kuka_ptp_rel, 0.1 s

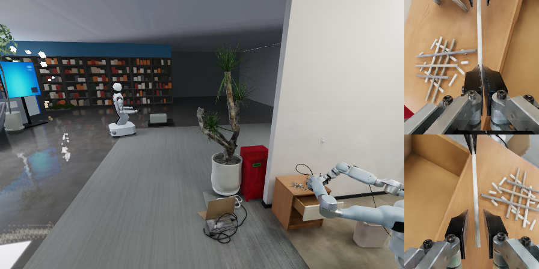R joints 14 80 -31 45 7 3 -68, 688 110 431, 15 72 -68, 86 24 45, 18. L joints -24 -30 60 -90 -30 20 36, 661 197 434, 59 -43 -68, -80 -24 -55, 3. Camera -629 1500 1481, 93 -20 -32, -22 -98 0

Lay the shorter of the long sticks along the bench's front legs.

R: PTP_REL {A1 0.48, A2 -0.12, A3 -1.25, A4 -0.22, A5 0.82, A6 0.68, A7 0.35}
R: GRIP(0.0)
L: GRIP(0.0)
